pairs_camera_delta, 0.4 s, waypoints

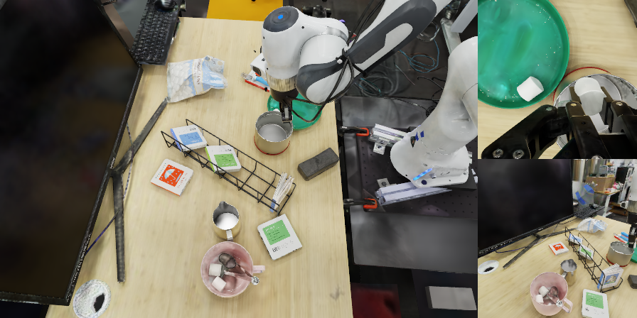R 139 -127 900, 17 43 89, 1 90 -44, 23. Camera 854, 0 -46 -89

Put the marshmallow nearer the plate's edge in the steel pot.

position x=-18 y=+27 z=+22 rotation rx=-1.3 ry=-4.0 rz=-14.8 grip=-1
